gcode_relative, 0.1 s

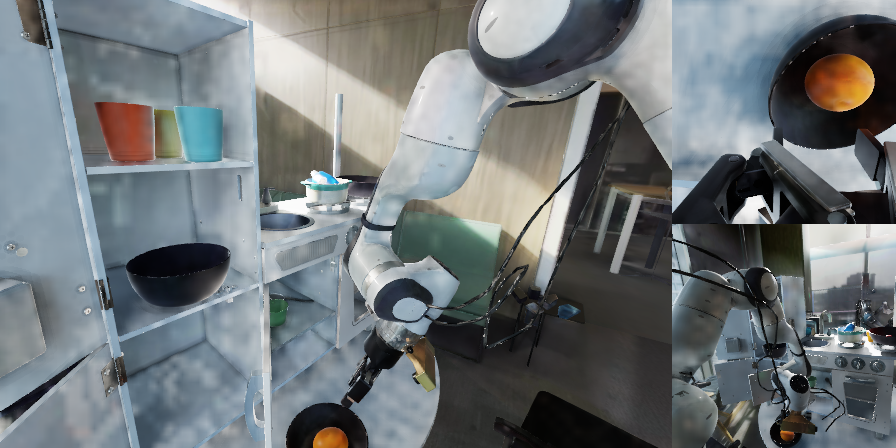R 477 33 124, 31 33 -89, -49 86 14, 56. Camera 131 413 643, 71 -65 -27, -67 -75 4

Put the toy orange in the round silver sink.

G91 G1 X-5.7 Y3.9 Z1.7 A-0.5 B0.2 C-1.0 S87.1
